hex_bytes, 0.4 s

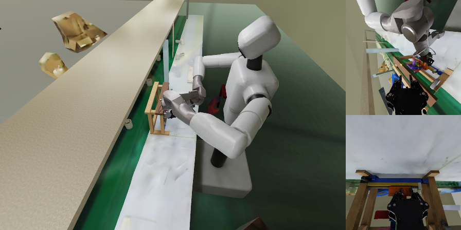R -26 829 816, -71 70 8, -10 0 -99, 26. L -9 601 762, 0 56 83, 14 82 -55, 25. Camera 906, 0 71 70, 100 0 0

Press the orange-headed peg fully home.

80C8C58017FD805807A06800800800800800800A48
